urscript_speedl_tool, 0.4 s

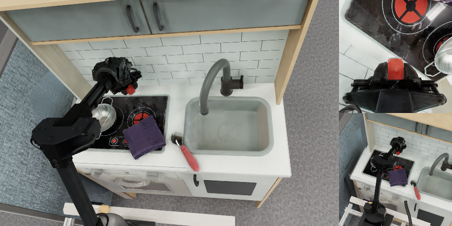R -245 635 438, -15 97 20, -82 0 -57, 27. Camera 764, -16 87 47, 98 19 0

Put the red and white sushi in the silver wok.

speedl(in_tool([-0.001, 0.000, 0.000, 0.00, 0.00, 0.00]), a=5)
rq_move(255)
